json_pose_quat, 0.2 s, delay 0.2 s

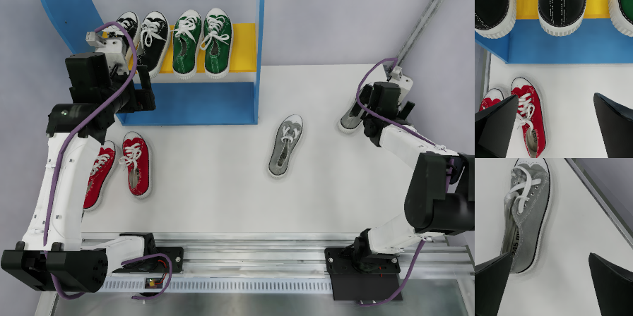R 429 -399 134, 72 -48 -49, -55 -83 1, 86. L 355 304 321, 85 2 -52, 3 -100 1, 86. Camera -111 24 859, 47 3 -88, 0 -100 -3
{"right": {"position": [0.429, -0.399, 0.134], "rotation": [0.149, 0.828, -0.246, 0.481], "gripper": 0.086}, "left": {"position": [0.355, 0.304, 0.321], "rotation": [0.003, -0.872, -0.013, -0.490], "gripper": 0.086}}

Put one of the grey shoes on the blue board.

{"right": {"position": [0.484, -0.384, 0.132], "rotation": [0.137, 0.826, -0.218, 0.501]}, "left": {"position": [0.303, 0.348, 0.217], "rotation": [0.046, -0.839, -0.072, -0.537]}}
